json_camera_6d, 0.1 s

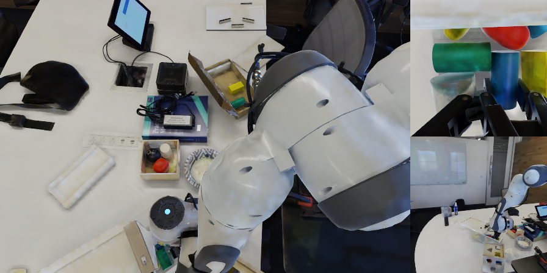R -117 328 837, -12 51 85, -48 -78 40, 31. Camera 914, 0 -46 -89
{"arm": {"position": [-0.117, 0.328, 0.837], "rotation": [-0.871, 0.356, -0.337, -0.476, -0.783, 0.401], "gripper": 0.031}}

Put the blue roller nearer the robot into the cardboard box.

{"arm": {"position": [-0.112, 0.308, 0.805], "rotation": [-0.872, 0.356, -0.337, -0.475, -0.784, 0.400], "gripper": 0.000}}
